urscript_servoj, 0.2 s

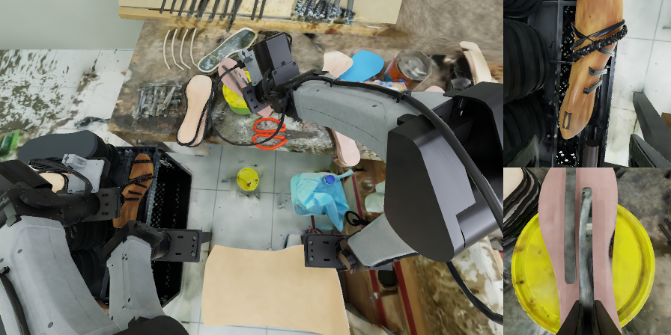R joints 29 105 65 -8 -5 -2, 408 8 98, 54 40 -74, 57 -82 -3, 8. L joints 51 43 31 -60 3 47, 103 356 92, 24 22 -95, 10 -98 -20, 60. Camera 51 -19 586, 28 4 -96, 3 -100 -4
servoj([0.5146, 1.8333, 1.1408, -0.1458, -0.0788, -0.0424]) # right
rq_move(234) # right
servoj([0.8971, 0.7431, 0.5414, -1.0455, 0.0502, 0.8144]) # left
rq_move(100) # left

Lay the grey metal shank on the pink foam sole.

servoj([0.5233, 1.8697, 1.1249, -0.0600, -0.0393, -0.0406]) # right
rq_move(248) # right
servoj([1.0038, 0.7229, 0.4320, -0.9301, 0.0439, 0.9827]) # left
rq_move(98) # left
